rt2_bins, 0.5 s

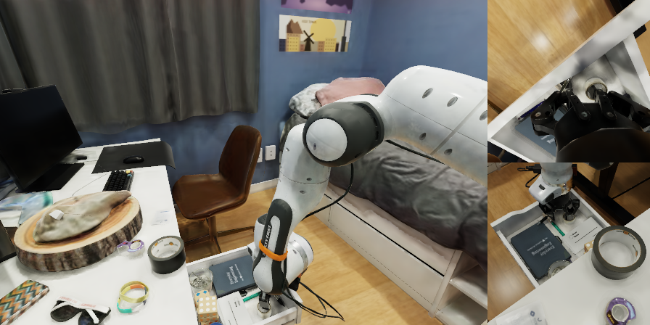R 489 164 -239, 0 -1 -100, -74 67 0, 43. Camera 9 467 525, 83 -39 -40, -43 -90 -2

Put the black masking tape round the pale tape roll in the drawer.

0 123 130 173 129 129 126 131
